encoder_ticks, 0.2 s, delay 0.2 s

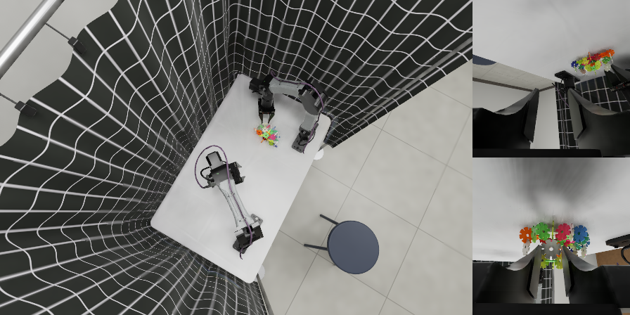R joints -3 99 62 -65 -16 54, 230 -250 57, -18 29 -94, -86 -51 1, 30. L joints -33 92 88 -85 18 -83, 187 86 198, -15 -27 -95, 77 -64 6, 44. Camera 118 252 1385, 10 -18 -98, -85 -52 1
2009,3174,2753,1310,1865,2664,30,1676,3096,3050,1084,2254,1105,44

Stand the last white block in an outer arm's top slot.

2009,3186,2754,1310,1867,2665,0,1676,3096,3050,1084,2254,1105,44
